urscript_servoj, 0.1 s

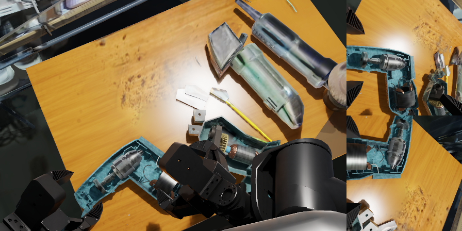R joints 7 -32 44 -135 -45 64 -38, 242 -18 81, 46 34 -82, 61 -79 2, 94. L joints 33 49 -10 -135 6 40 -28, 250 157 83, 32 -54 -78, -87 -50 -1, 74. Camera 152 11 905, 23 -7 -97, -28 -96 0
servoj([0.1182, -0.5582, 0.7662, -2.3510, -0.7924, 1.1227, -0.6607]) # right
rq_move(2) # right
servoj([0.5821, 0.8570, -0.1767, -2.3649, 0.0997, 0.6929, -0.4911]) # left
rq_move(56) # left

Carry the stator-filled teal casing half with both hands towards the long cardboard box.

servoj([0.1231, -0.5202, 0.8208, -2.3159, -0.7537, 1.1007, -0.6778]) # right
rq_move(0) # right
servoj([0.5304, 0.8768, -0.2157, -2.3505, 0.0927, 0.7067, -0.5264]) # left
rq_move(55) # left
